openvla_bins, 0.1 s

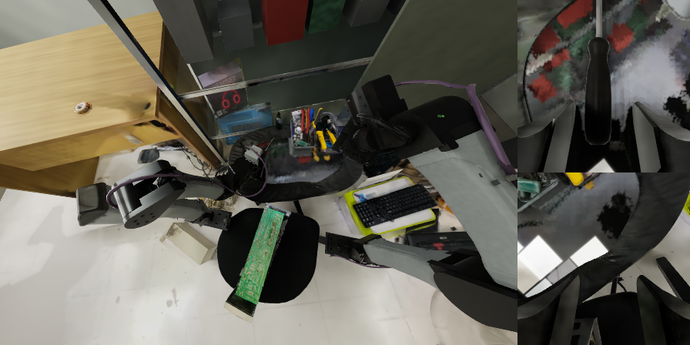R 274 -63 454, 31 -14 94, 85 49 -21, 51. L 0 -48 703, 51 -60 62, 85 46 -25, 52. Camera 657, -10 -35 -93

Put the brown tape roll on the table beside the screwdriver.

128 128 128 128 128 128 153 128 127 125 128 128 128 152
